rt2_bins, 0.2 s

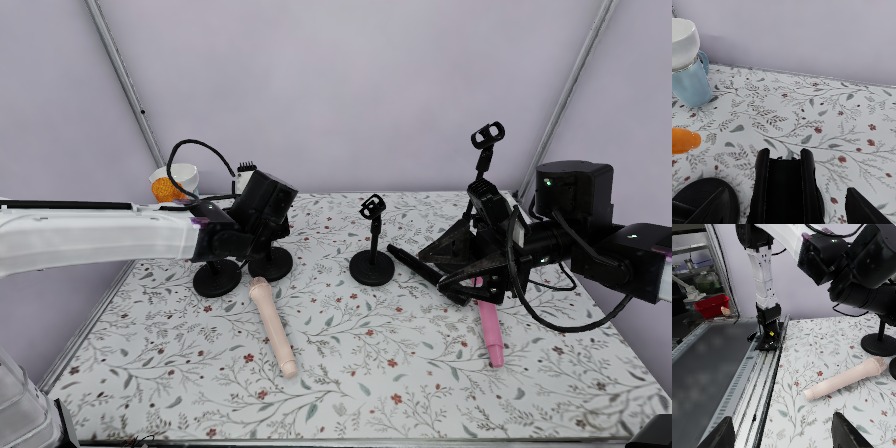R 177 -116 278, -18 97 -14, 98 16 -15, 59. L 400 186 192, 87 22 -43, 24 -97 -1, 70. Camera -91 9 579, 77 2 -64, 2 -100 -1

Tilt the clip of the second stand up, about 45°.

0 128 128 128 128 128 128 90 130 130 126 128 128 128 61
